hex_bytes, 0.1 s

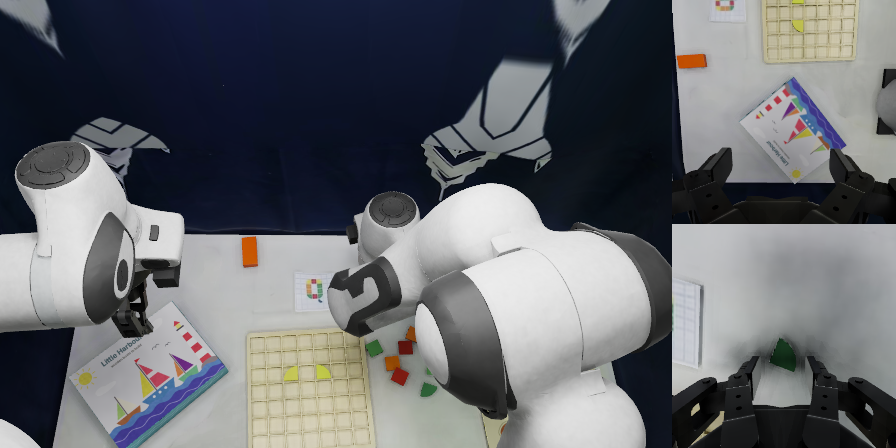R 83 1079 433, 0 100 0, 97 0 25, 40. L -267 805 315, 1 100 -3, 5 -3 -100, 85. Camera 1103, 0 88 48, 100 0 0

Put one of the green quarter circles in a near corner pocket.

8007FE8087F2801803862800800800800800800005
